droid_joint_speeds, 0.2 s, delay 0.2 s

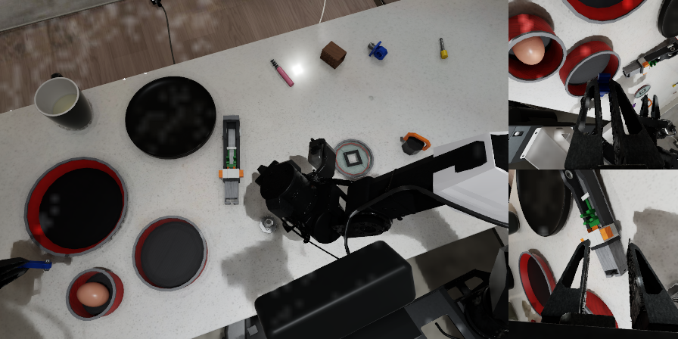R joints 53 107 -59 -13 -38 91, 354 -49 101, 70 14 -70, -59 -45 -67, 27. L joints 24 101 -98 67 -38 -28, 356 360 172, 21 -49 -85, 70 -52 48, 8. Camera 186 51 718, 29 -13 -95, -41 -91 0

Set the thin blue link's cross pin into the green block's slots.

[-0.19, -0.16, 0.14, -0.18, 0.41, 0.44, 0.73, -0.42, -0.19, 0.21, -0.56, 0.11, 0.06, 1.00]
